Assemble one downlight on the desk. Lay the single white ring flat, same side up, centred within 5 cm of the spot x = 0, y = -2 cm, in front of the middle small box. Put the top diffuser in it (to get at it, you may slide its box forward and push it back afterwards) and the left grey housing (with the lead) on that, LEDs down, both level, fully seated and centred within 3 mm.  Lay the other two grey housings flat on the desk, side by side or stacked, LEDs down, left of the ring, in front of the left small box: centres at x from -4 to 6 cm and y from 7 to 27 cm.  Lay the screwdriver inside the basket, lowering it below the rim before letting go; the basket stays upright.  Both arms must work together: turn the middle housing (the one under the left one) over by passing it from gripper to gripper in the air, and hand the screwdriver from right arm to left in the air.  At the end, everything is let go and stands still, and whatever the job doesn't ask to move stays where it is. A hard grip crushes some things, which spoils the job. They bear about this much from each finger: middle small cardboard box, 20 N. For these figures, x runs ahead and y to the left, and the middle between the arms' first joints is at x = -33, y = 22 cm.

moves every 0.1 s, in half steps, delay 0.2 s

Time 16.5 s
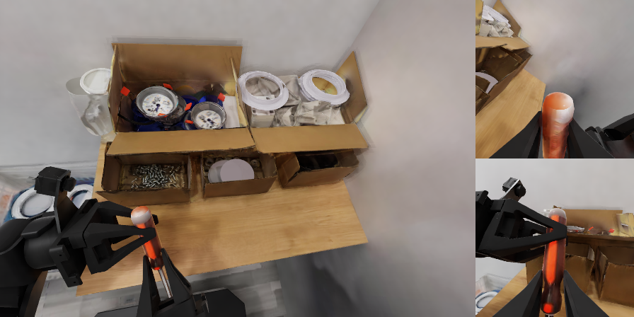C560 R481595262460483590592498540022e563627187 L481586269598496520514439422025e407633202

R500500500500500500524
R500500500500500500524
R500500500498500500521
hold
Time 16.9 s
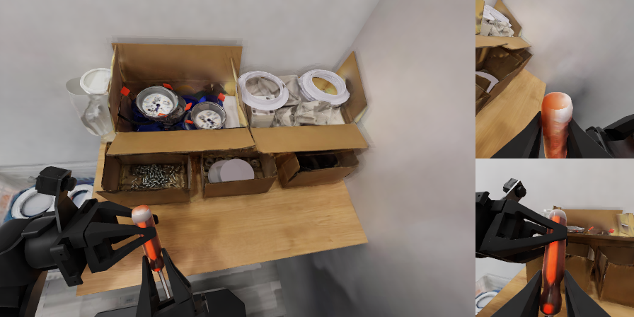C560 R480595262460482590592498540041e563627187 L481587269598497520514439422023e407633202

hold
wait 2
R512504474
R525508447
R536522441495508491500
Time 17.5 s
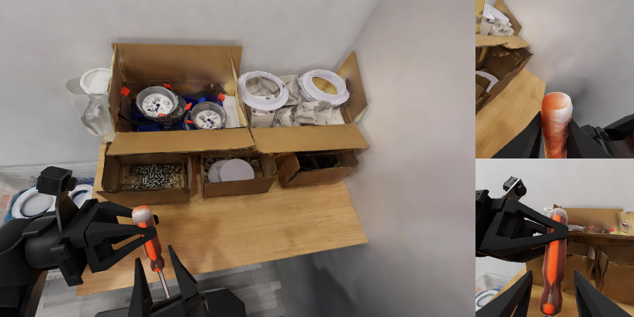C560 R481594261460481590592498540044e564626184 L481586270598497520514439422023e407633202

R540530454493516483500
R536522477492522485495 L475514492502504511490
R532520487490524484495 L448528484504510523490
R527516494492524489500 L431532487506508525490
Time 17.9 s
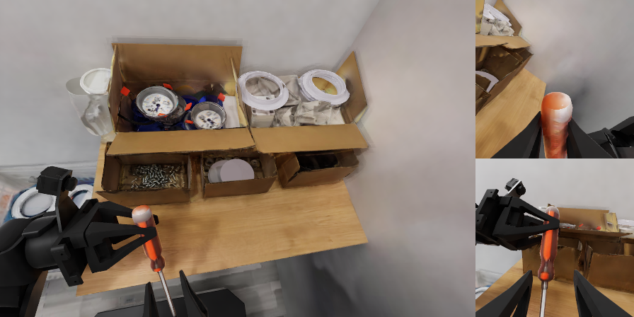C560 R487597252468486594595491531043e565623174 L481587268598498518513439421023e404632201

R529518497494524489500 L424530496508504528490
R533522495492526485500 L424524496508504528490e398460504
R529526495490524484500 L423518500508502524490e394452505
R527530494490524484494 L422526496507506530490
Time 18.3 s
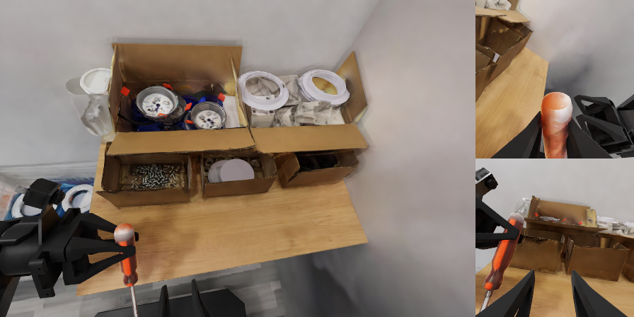C560 R493597252483489598598484515039e560623165 L471594264598514510516444419023e391628200

R529530495493526483494 L433532485505510529490
R527530494490524484500 L441528489504510525490
R525532494488524484500 L433532491504508527490e405430499
R529528495490526484500 L428532493505508529490e399418500
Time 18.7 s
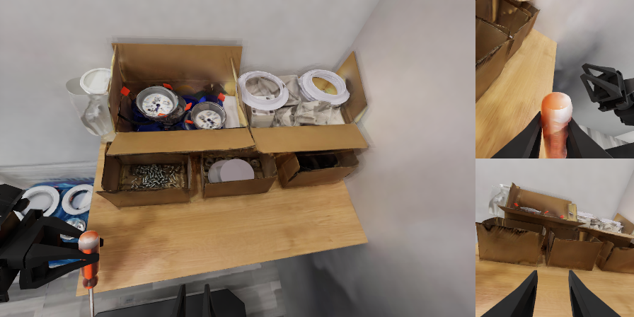C560 R498599251499494600597476499033e553622157 L457600261595532505521452415023e374619200

R527528494490522486500e472494471 L426538492503508531490
R528526500490518488494e482496483 L436538498504506527490
R531522507488516488494 L440540496504508525490e443438499
R531518509489516490500 L439538502504506525490e437428502
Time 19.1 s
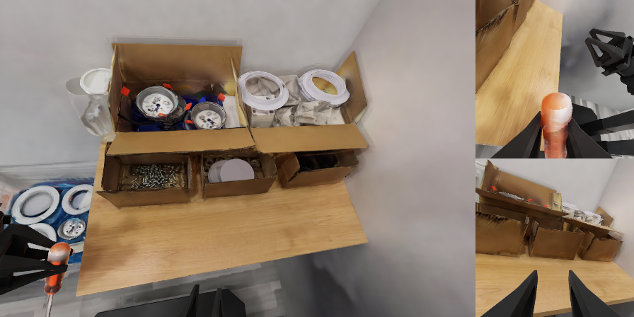C560 R503602251514497599594469486031e546622152 L446606258588547501522460411023e359608199

R532512517489514494500 L426548508507506532490
R536508526488510496500 L435550512510508528490
R536496526494510499500 L447546512506506523490
R539486537493506503500 L442548519508504524490e470454507
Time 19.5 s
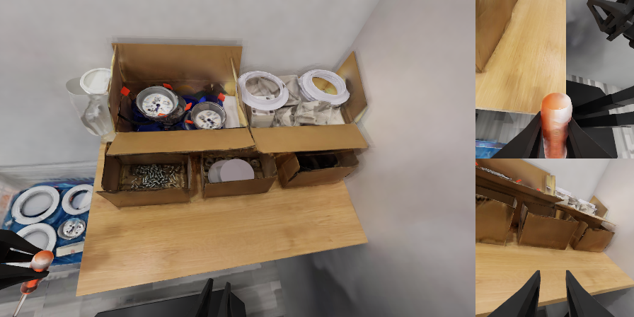C560 R508606254522507597591463482027e544623152 L436614257579561497520470407023e352599199

R541488545489502504500 L438552522514506525490e470454511
R543478545495500503500e539518561 L436552518510506526490
R545474550495496505500e558516578 L446552524509504522490
R543480558489492508500 L451556529513508522490
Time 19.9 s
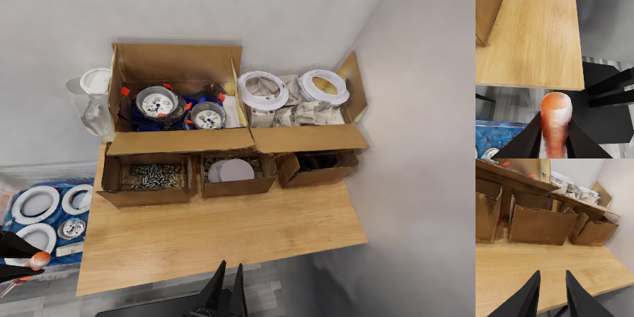C560 R514605262523516596593467483027e546626160 L427623259570572498517481403023e349595200

R547470560493494507500 L454552531513506518490
R547466562495492507500 L462550534514506514490
R547474562491490509500 L459550538516506515490
R552468569493492507500 L456550546518502515490
